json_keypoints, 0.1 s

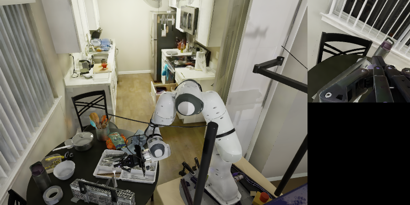R 274 549 384, 16 97 -18, 90 -7 43, 2. Camera -521 617 1291, 80 -32 -51, -37 -93 0
{"arm": {"points": [254.6, 432.0, 405.0, 264.1, 549.3, 379.0, 283.6, 547.8, 388.3]}}

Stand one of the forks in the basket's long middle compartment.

{"arm": {"points": [253.8, 437.3, 372.7, 266.5, 554.2, 346.6, 284.3, 552.6, 355.6]}}
